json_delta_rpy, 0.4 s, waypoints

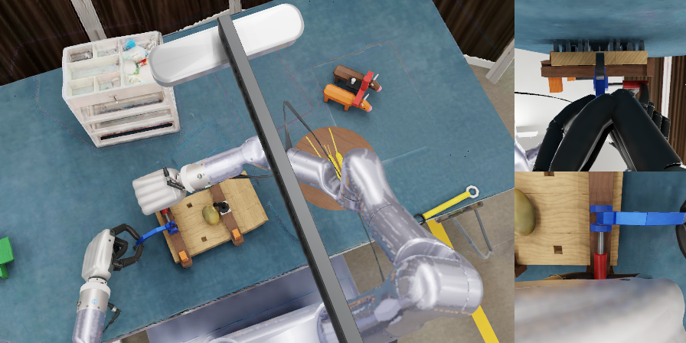R 405 133 65, 0 0 -100, -8 100 0, 12, tips -11 99 107, -31 108 138, -31 74 86, -43 74 67, -58 71 57. L 332 201 67, 8 -96 -26, 100 8 2, 8, tips 16 99 108, 43 104 137, 34 77 77, 47 83 63, 62 81 51. Camera -24 59 1262, 33 -12 -94, -35 -94 0

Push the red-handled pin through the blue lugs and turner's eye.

{"right": {"position": {"x": -0.3, "y": -0.1, "z": 0.1}, "rotation": {"roll": -0.1, "pitch": 0.2, "yaw": -0.1}, "grip": 0.00, "thumb": {"thumb_x": -0.3, "thumb_y": -0.2, "thumb_z": 0.8}, "index": {"index_x": -0.1, "index_y": 0.6, "index_z": 0.3}, "middle": {"middle_x": 0.1, "middle_y": 0.0, "middle_z": -0.2}}, "left": {"position": {"x": 1.3, "y": -7.0, "z": -0.6}, "rotation": {"roll": -0.5, "pitch": 0.5, "yaw": -0.4}, "grip": 0.00, "thumb": {"thumb_x": 0.1, "thumb_y": -0.1, "thumb_z": 0.2}, "index": {"index_x": 0.0, "index_y": 0.1, "index_z": 0.1}}}
